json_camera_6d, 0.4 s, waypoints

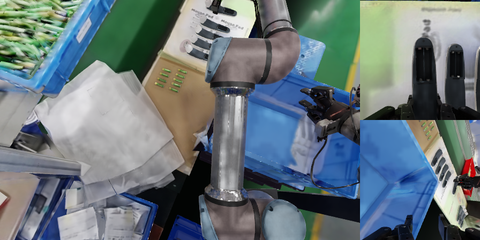R 422 -80 729, -28 -52 81, -20 -79 -58, 43. L 174 -528 1022, 1 28 96, -39 89 -25, 33. Camera 903, -1 -27 -96
{"right": {"position": [0.422, -0.080, 0.729], "rotation": [-0.939, 0.324, -0.116, -0.202, -0.792, -0.576], "gripper": 0.043}, "left": {"position": [0.174, -0.528, 1.022], "rotation": [0.923, 0.368, -0.114, -0.386, 0.888, -0.252], "gripper": 0.033}}

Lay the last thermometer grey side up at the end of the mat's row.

{"right": {"position": [0.422, -0.079, 0.729], "rotation": [-0.939, 0.324, -0.116, -0.202, -0.792, -0.576], "gripper": 0.042}, "left": {"position": [0.173, -0.527, 1.026], "rotation": [0.922, 0.369, -0.114, -0.386, 0.887, -0.253], "gripper": 0.000}}
